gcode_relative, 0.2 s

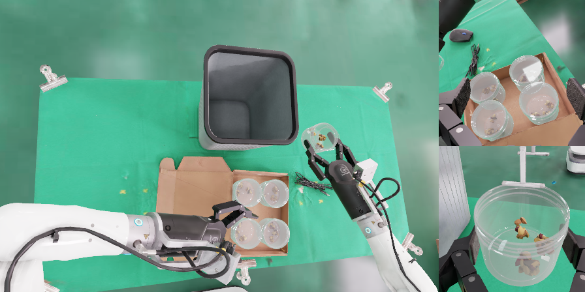R 597 -259 139, 92 26 -30, 27 -96 -4, 80. L 355 7 245, -17 -86 -49, -90 34 -29, 97. Camera 459 197 850, 16 -22 -96, -6 -98 21

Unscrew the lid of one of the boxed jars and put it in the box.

T1 G91 G1 X3.8 Y2.7 Z30.4 A2.3 B-0.3 C2.2 S62.0
T2 G91 G1 X1.8 Y-4.9 Z-10.5 A2.7 B-3.1 C-3.0 S97.4
